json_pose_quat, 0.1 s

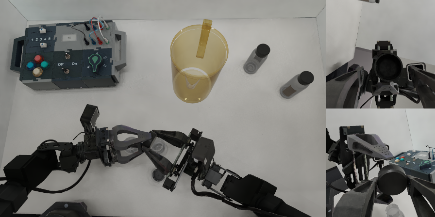R 239 51 256, 46 89 1, 86 -44 -26, 39. L 237 65 260, 19 -97 -17, 23 -13 97, 67. Camera 165 -3 835, 26 5 -96, 2 -100 -4
{"right": {"position": [0.239, 0.051, 0.256], "rotation": [0.445, -0.646, -0.282, -0.552], "gripper": 0.039}, "left": {"position": [0.237, 0.065, 0.260], "rotation": [0.642, 0.752, 0.148, -0.002], "gripper": 0.067}}

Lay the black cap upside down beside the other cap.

{"right": {"rotation": [0.446, -0.645, -0.282, -0.553], "gripper": 0.028}, "left": {"position": [0.243, 0.060, 0.261], "rotation": [0.643, 0.751, 0.149, 0.002]}}
